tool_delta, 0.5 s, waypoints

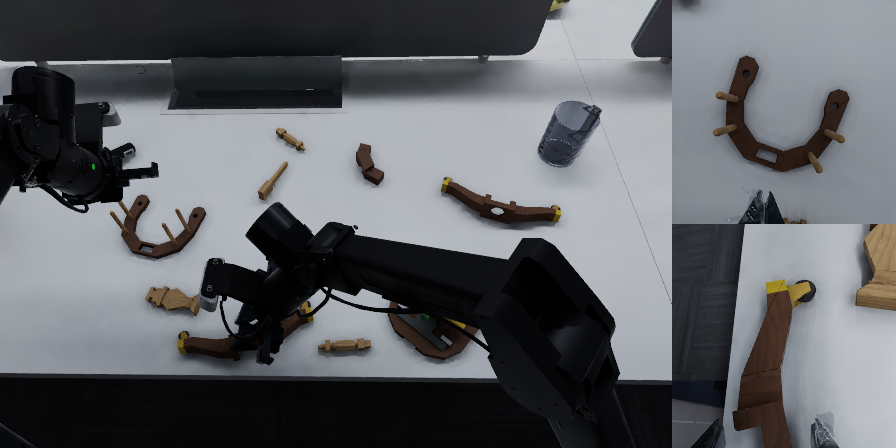R -157 661 241, -65 73 -22, -3 27 96, 43. L -334 542 411, -4 91 42, 100 1 9, 0. Camera 707, -2 84 54, 100 3 0

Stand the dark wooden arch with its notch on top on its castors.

R506494533503502500499 L500500500
